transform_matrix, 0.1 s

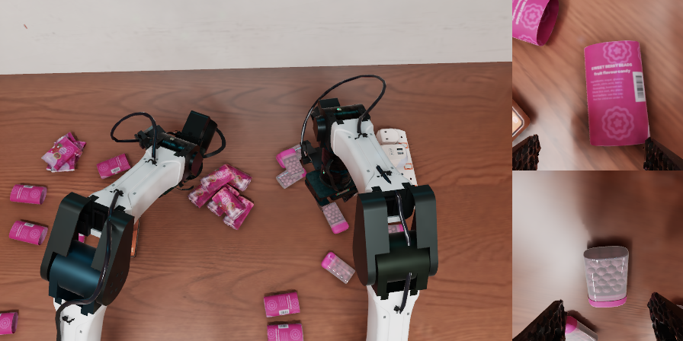R 370 -220 61, -21 -8 -97, 37 -93 -1, 54. L 460 148 38, 34 40 -85, 66 -75 -9, 60. Camera 53 -43 920, 42 -2 -91, -3 -100 0
right matrix: 0.906 0.365 -0.213 0.370 0.358 -0.931 -0.075 -0.220 -0.226 -0.008 -0.974 0.061; gripper: 0.054
left matrix: 0.672 0.659 0.336 0.460 0.533 -0.747 0.399 0.148 0.514 -0.089 -0.853 0.038; gripper: 0.060

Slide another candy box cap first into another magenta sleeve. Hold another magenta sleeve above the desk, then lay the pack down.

right gripper: 0.055
left matrix: 0.608 0.690 0.393 0.477 0.561 -0.723 0.403 0.148 0.562 -0.024 -0.827 0.058; gripper: 0.061
